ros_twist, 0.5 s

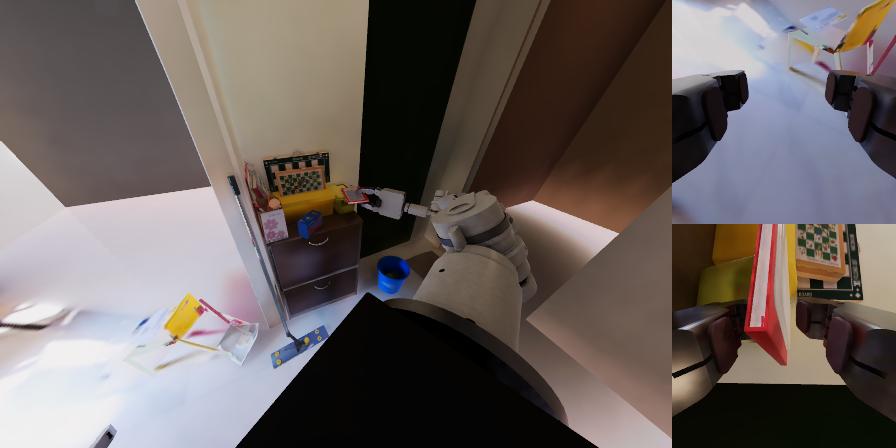R 629 -909 145, 99 13 -2, 2 -3 100, 40. L 668 429 -232, 74 0 -67, 2 -100 2, 102. Base. Head -50 36. Camera 33 -46 670, 54 -61 -58, -75 -66 -1

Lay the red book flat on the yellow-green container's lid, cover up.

right_twist: {linear: {x: -0.010, y: 0.001, z: 0.001}, angular: {x: 0.00, y: 0.00, z: 0.00}}
right_gripper: {position: 0.039}
left_twist: {linear: {x: 0.000, y: 0.000, z: 0.000}, angular: {x: 0.00, y: 0.00, z: 0.00}}
left_gripper: {position: 0.102}
cmd_vel: {linear: {x: 0.000, y: 0.000}, angular: {z: 0.000}}
head: {pan: 0.00, tilt: 0.00}
